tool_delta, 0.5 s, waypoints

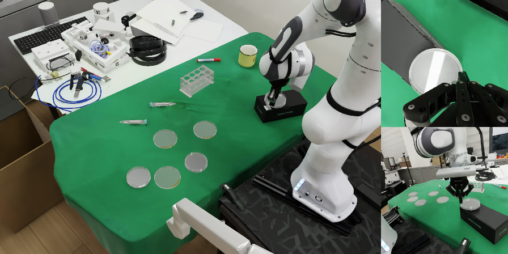R 356 932 1000, 1 100 0, -50 1 -87, 3. Camera 1053, 1 74 68, 100 -1 0

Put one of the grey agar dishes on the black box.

R492487515500499497497
